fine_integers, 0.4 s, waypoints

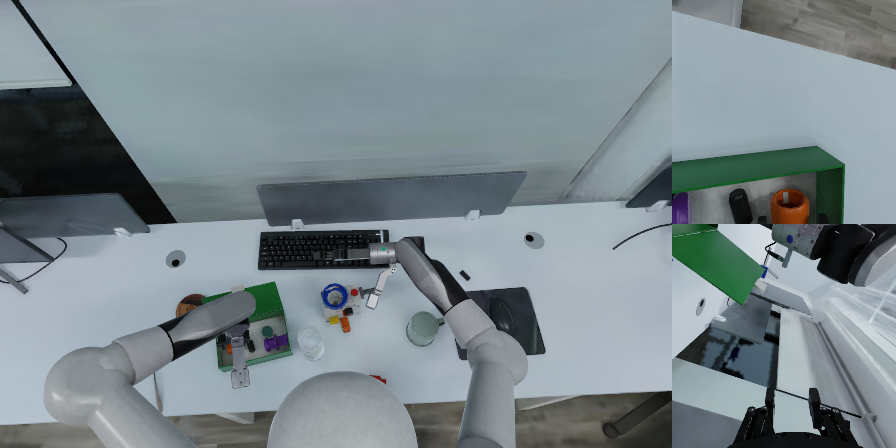R 526 40 264, 0 100 1, -37 -1 93, 32. L 360 309 52, -5 25 -97, -20 95 26, 49. Camera 55 -5 1252, 50 0 -87, -4 -100 -2
52559,4045,26385,-3852,20081,20205,3229,35982,30885,5152,3154,-30706,-4027,4887

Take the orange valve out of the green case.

52564,4043,26397,-3851,20095,20186,3178,35793,31416,2849,3035,-30751,-4041,4992
